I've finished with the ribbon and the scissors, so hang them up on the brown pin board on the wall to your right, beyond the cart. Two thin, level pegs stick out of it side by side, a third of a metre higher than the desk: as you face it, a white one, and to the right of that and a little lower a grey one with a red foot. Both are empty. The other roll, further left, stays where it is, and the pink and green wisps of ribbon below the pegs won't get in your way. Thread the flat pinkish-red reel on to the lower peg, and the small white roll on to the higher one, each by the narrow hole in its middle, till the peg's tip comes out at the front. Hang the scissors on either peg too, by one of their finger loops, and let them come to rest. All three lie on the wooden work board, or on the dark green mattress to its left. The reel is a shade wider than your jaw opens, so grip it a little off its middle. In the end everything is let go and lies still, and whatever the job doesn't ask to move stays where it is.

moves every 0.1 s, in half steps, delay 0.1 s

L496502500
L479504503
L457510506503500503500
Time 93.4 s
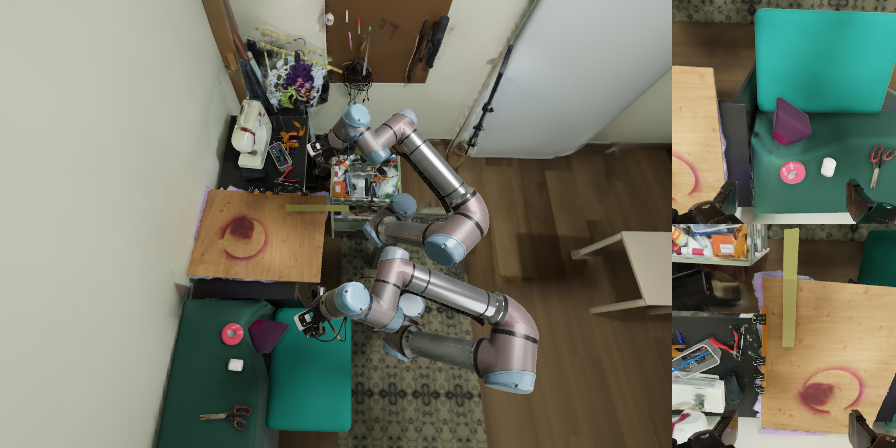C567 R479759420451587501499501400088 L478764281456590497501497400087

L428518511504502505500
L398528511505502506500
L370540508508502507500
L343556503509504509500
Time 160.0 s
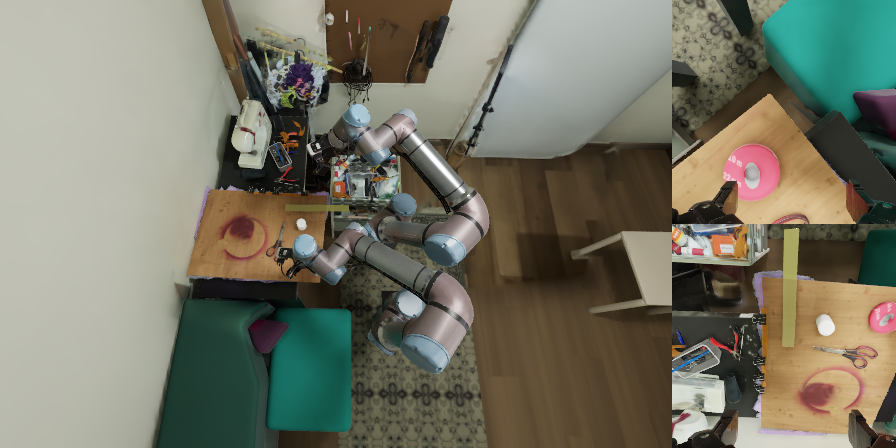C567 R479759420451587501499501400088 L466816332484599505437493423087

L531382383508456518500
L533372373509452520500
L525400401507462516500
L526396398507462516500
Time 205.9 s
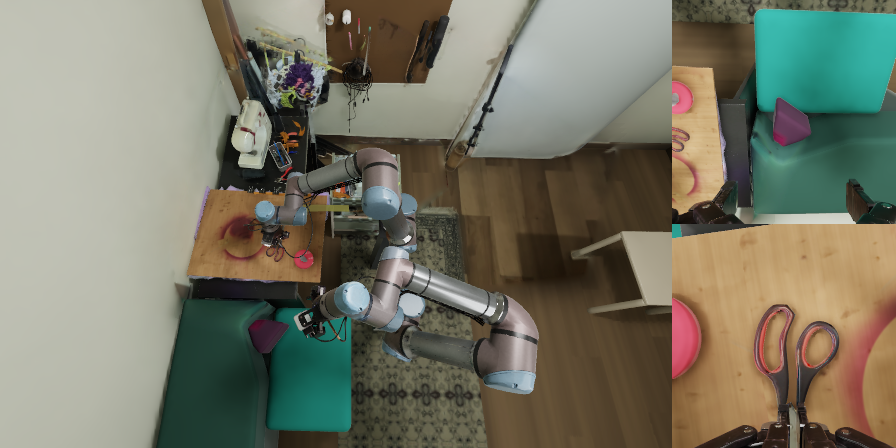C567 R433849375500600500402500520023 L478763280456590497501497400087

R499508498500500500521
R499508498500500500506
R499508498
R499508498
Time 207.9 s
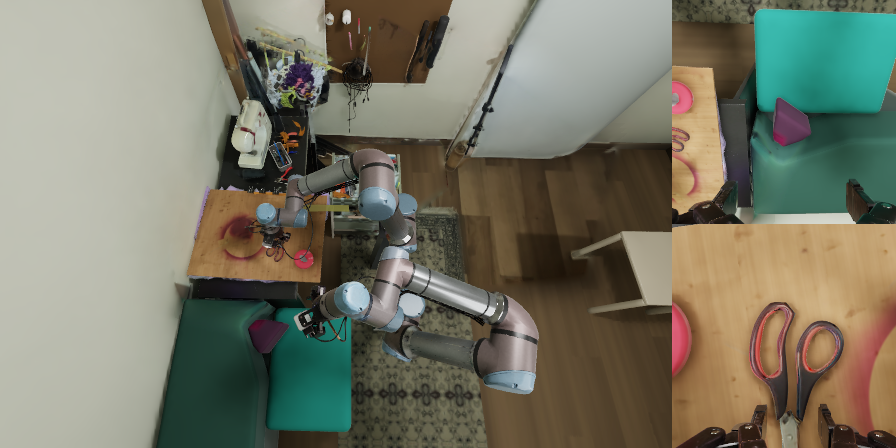C567 R433853375499600500402500520044 L478763280456590497501497400087

R502508499
R502508499
R502508499
R500508500
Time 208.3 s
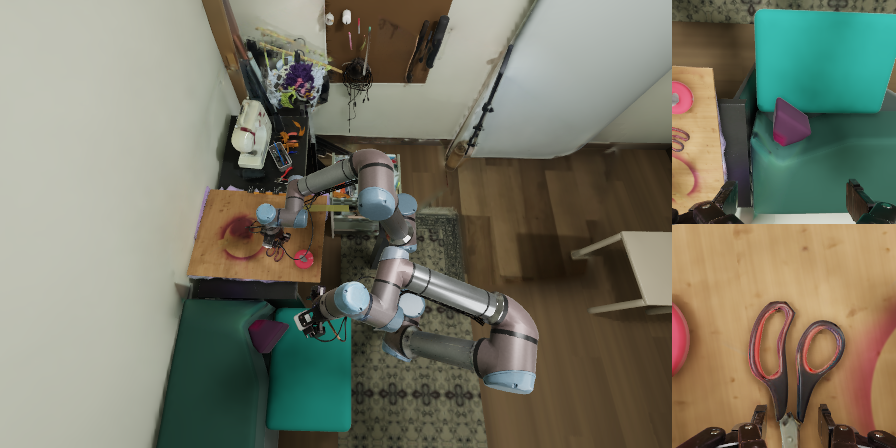C567 R433854375499600500402500520044 L478763280456590497501497400087

R500510500
R500510500
R500510500
R502510499
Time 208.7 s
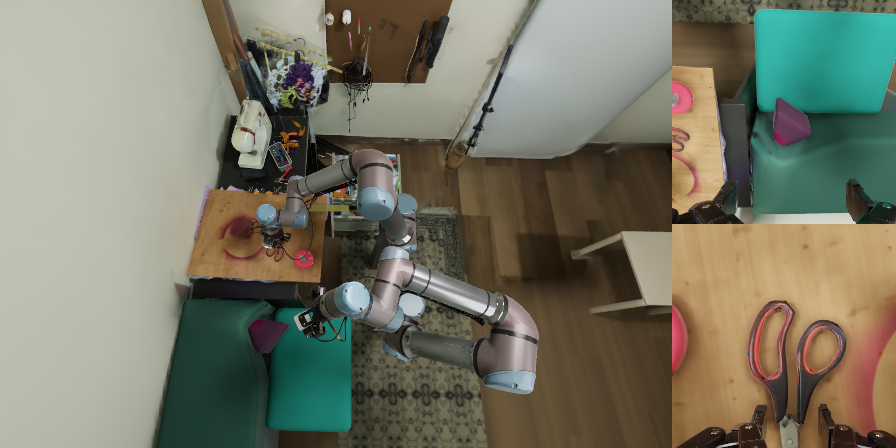C567 R433855375499600500402500520044 L478763280456590497501497400087

R502510499
R502510499
R500510500
R500508500
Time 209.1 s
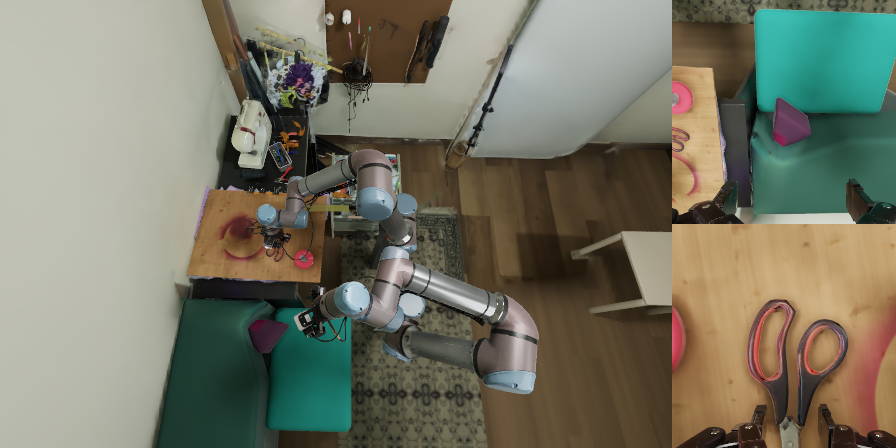C567 R433856375499600500402500520044 L478763280456590497501497400087

R500508500
R500508500
R500508500
R502508499
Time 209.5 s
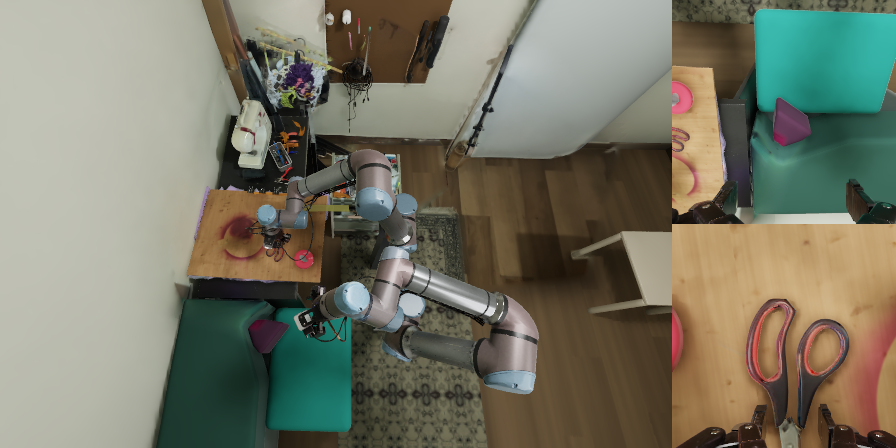C567 R433857375499600500402500520044 L478763280456590497501497400087

R502508499
R502508499
R500506500
R500506500
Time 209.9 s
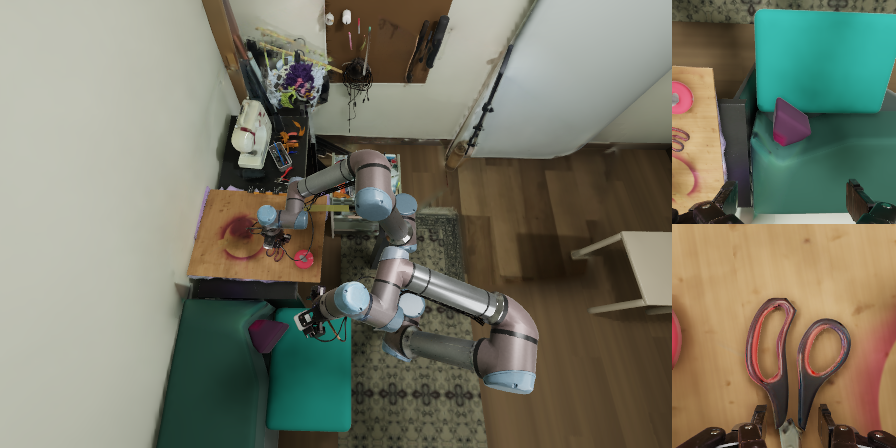C567 R433857375499600500402499520044 L478763280456590497501497400087

R500500500
hold
R500498500
R502496499
hold
R500494500
R500492500
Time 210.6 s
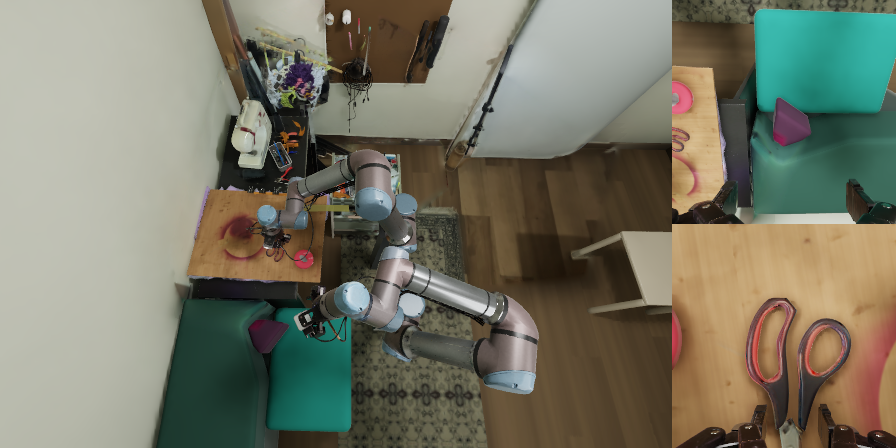C567 R433857375500600500402500520044 L478763280456590497501497400087

R500492500500500500495
R498492501500500500495
R498494501500500500495
R498496501
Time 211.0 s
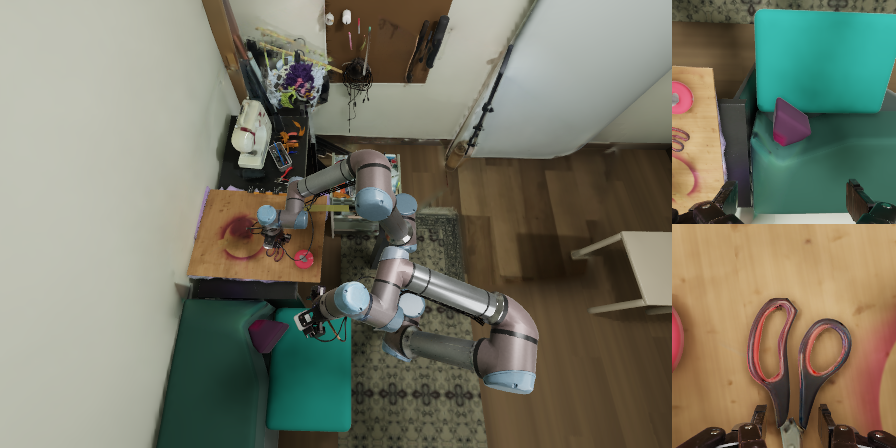C567 R433857375500600500402500520042 L478763280456590497501497400087

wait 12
R500502500
R500504500
R502504499
R502504499
R502504499
R502504499
hold
hold
hold
hold
hold
R500500500500500500461
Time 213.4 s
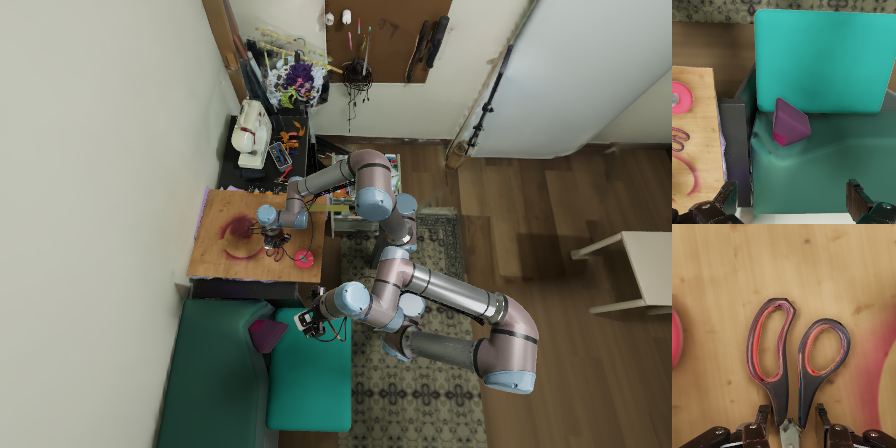C567 R433857375500600500402500520039 L478763280456590497501497400087

R500500500500500500461
R500500500500500500461
hold
R500500500500500500468
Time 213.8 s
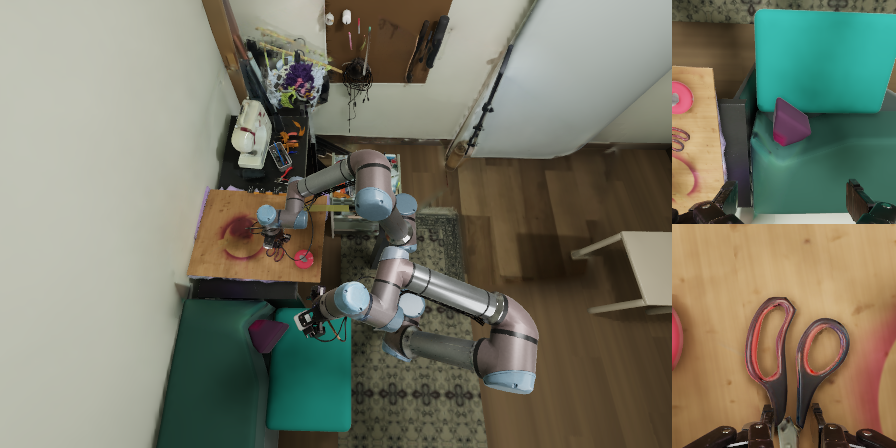C567 R433857375500600500402500520032 L478763280456590497501497400087

R500500500500500500468
R500500500500500500468
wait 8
R500496500
R500492500
R500484500
R500476500
R497476499
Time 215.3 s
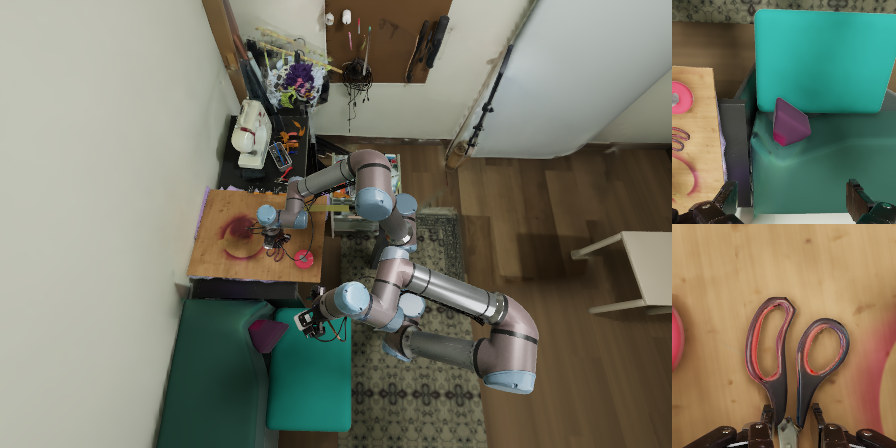C567 R433857375500600500402501520032 L478763280456590497501497400087

R496480500
R497486499
R497490499
R497492499
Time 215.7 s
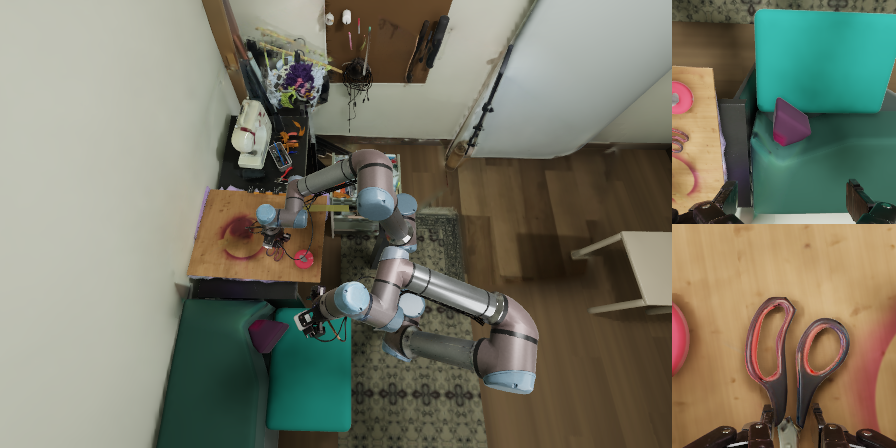C567 R433855375500600500402500520032 L478763280456590497501497400087

R498494501
R498496501
hold
hold
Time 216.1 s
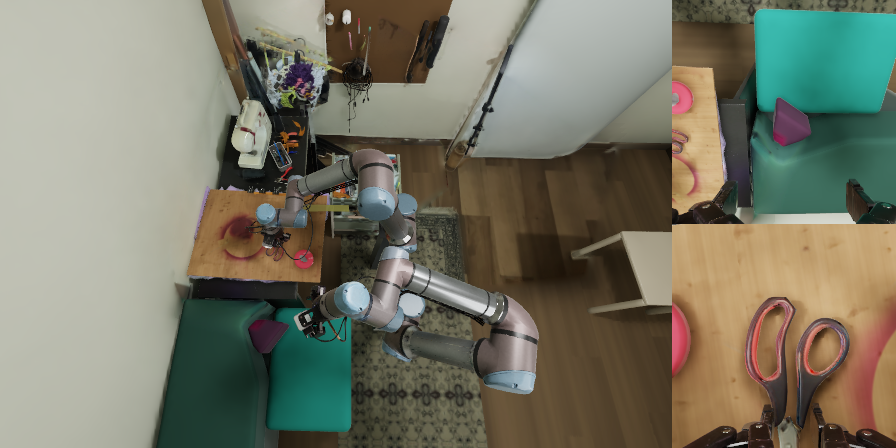C567 R433854375500600500402500520032 L478763280456590497501497400087

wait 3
R503474507501502502490
R508446512502504504490
R526420543502516510490
R543402571504528518490
R560396598504538524490
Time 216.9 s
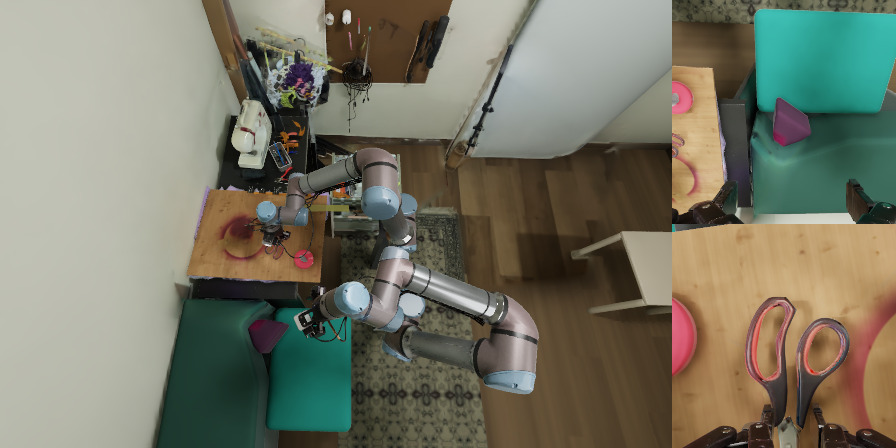C567 R434847378497600500403497524032 L478763280456590497501497400087

R570392616506544528490
R575392626506548532490
R560418598504536524490
R561418602504538524490
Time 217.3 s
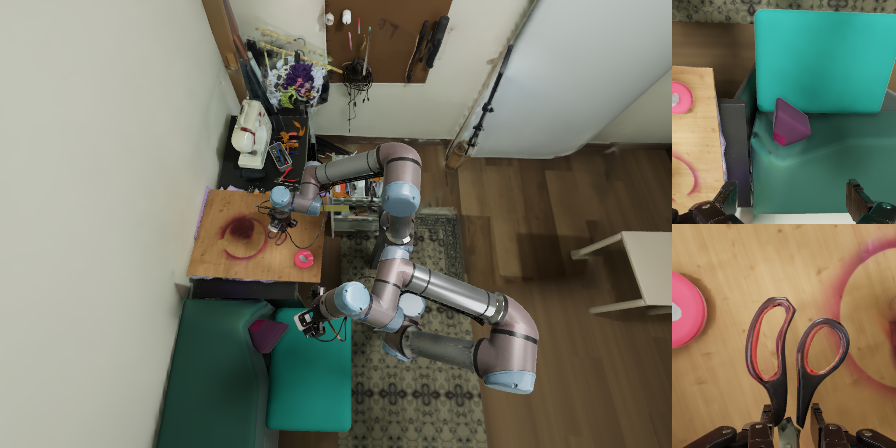C567 R442834392486599504410485541032 L478763280456590497501497400087

R562418604505538526490
R568408616506544528490
R574400625505546531490
R579396631506548532490
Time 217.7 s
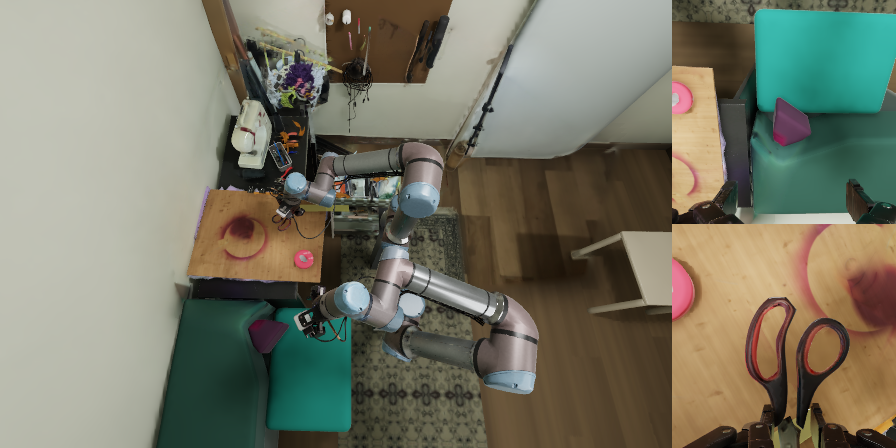C567 R449823405476597509420475554032 L478763280456590497501497400087

R561420600504538524490
R561420602505538526490
R562418604505540526490
R569408614504544529490
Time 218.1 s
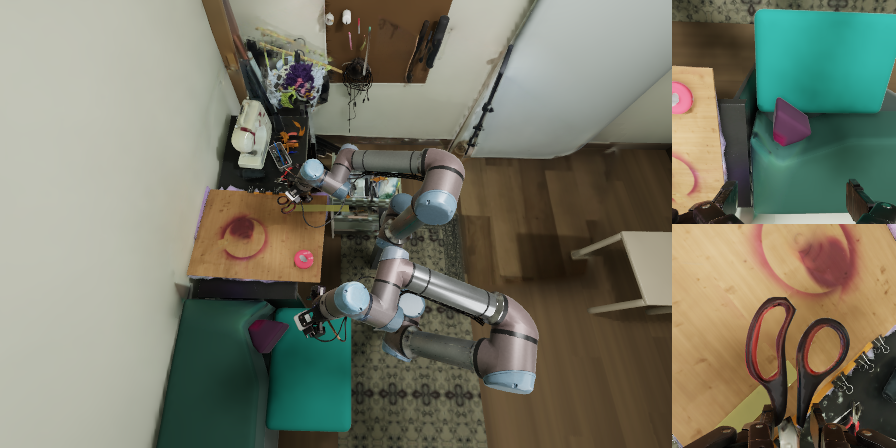C567 R457813418467593516433465566032 L478763280456590497501497400087

R576400624505546531490
R578396629506548532490
R580394633506550532490
R563420601505538526490
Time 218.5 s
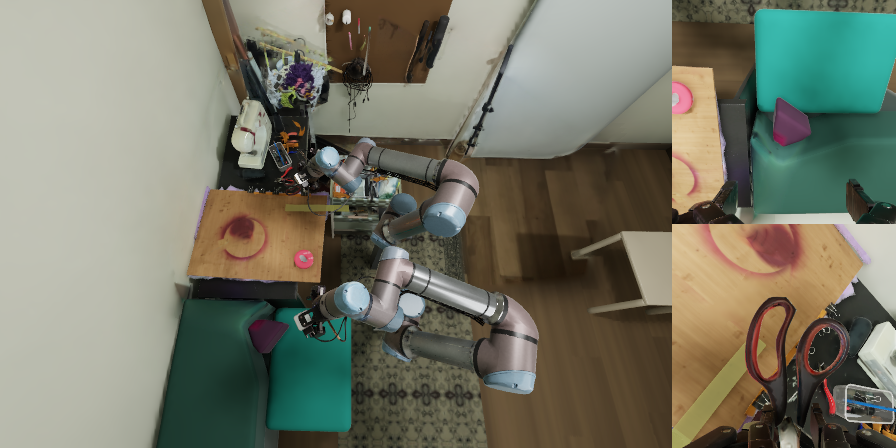C567 R466800433459588526453456576032 L478763280456590497501497400087

R562420599505538526490
R563420601505538526490
R549436579503530521490
R534456557502522514490
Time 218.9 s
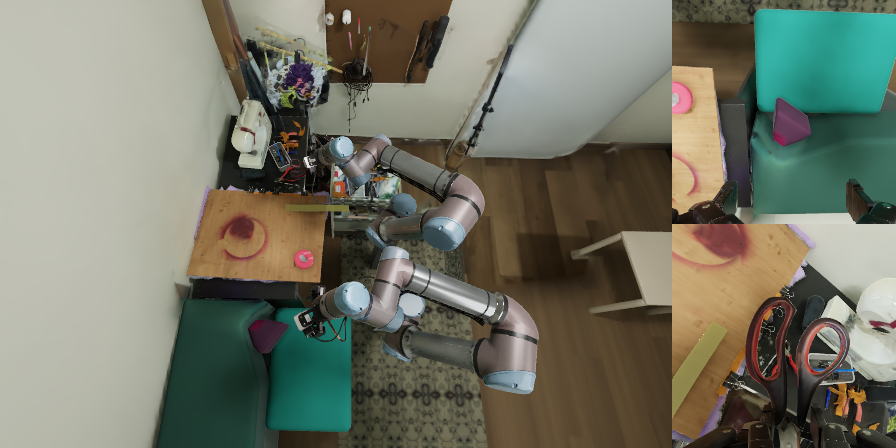C567 R473790446455582534470450581032 L478763280456590497501497400087

R521476532501512508490
R512490517500506504490
R505496506
R503500503
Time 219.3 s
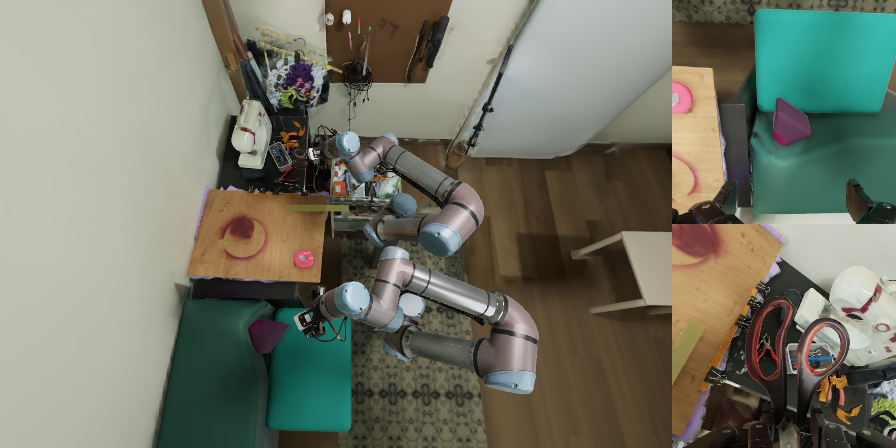C567 R476787450454580537477448582032 L478763280456590497501497400087

hold
hold
hold
hold
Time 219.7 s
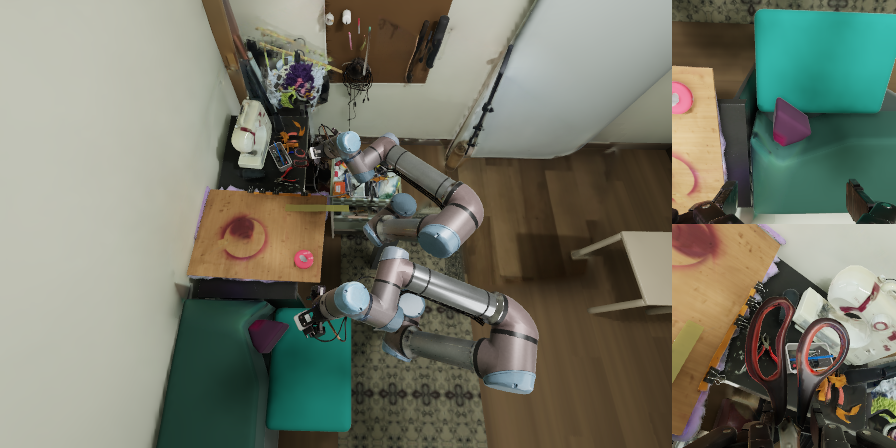C567 R476787450454580537477449583032 L478763280456590497501497400087

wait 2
R494496507500502500490
R486486533502506504490
R475470571503514507490
R459448622508524514490
R447430675511534519490
R439416729514544527490
